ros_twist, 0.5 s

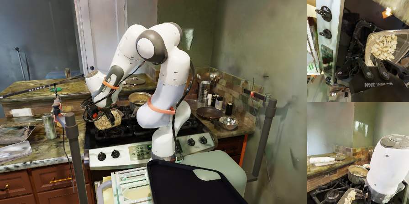R 327 225 101, 27 -23 -94, 93 33 18, 40. Camera -775 261 653, 90 -24 -37, -26 -97 0

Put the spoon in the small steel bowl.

twist: {linear: {x: -0.005, y: -0.028, z: 0.148}, angular: {x: 0.08, y: 0.07, z: -0.04}}
gripper: {position: 0.050}
